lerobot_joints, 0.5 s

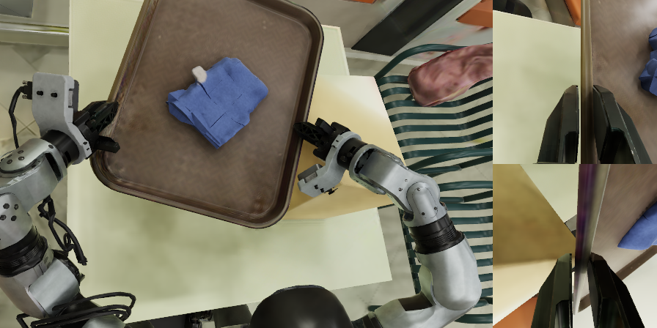R joints -147 -75 113 10 3 -32 44, 371 -106 342, 64 31 -71, 17 84 52, 9. L joints -80 63 9 30 -83 87 3, 389 208 318, 76 -52 -38, -30 -81 51, 10. Camera 136 212 870, 28 -36 -89, -6 -93 35
{"right_j1.pos": -147.0, "right_j2.pos": -74.9, "right_j3.pos": 113.4, "right_j4.pos": 9.7, "right_j5.pos": 2.6, "right_j6.pos": -31.5, "right_j7.pos": 44.2, "right_grip.pos": 11, "left_j1.pos": -79.8, "left_j2.pos": 63.0, "left_j3.pos": 9.0, "left_j4.pos": 30.4, "left_j5.pos": -83.1, "left_j6.pos": 86.9, "left_j7.pos": 2.6, "left_grip.pos": 12}

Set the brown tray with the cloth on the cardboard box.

{"right_j1.pos": -149.1, "right_j2.pos": -80.1, "right_j3.pos": 113.4, "right_j4.pos": 11.9, "right_j5.pos": 2.9, "right_j6.pos": -34.8, "right_j7.pos": 46.3, "right_grip.pos": 0, "left_j1.pos": -87.8, "left_j2.pos": 61.3, "left_j3.pos": -3.4, "left_j4.pos": 35.1, "left_j5.pos": -89.8, "left_j6.pos": 83.5, "left_j7.pos": 7.1, "left_grip.pos": 0}
